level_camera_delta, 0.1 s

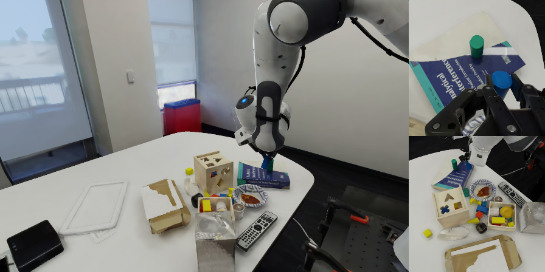R 266 445 860, 40 82 41, 72 0 -70, 29. Camera 612, -1 37 93, 100 4 0

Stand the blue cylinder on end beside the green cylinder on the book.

R505510529524484477471
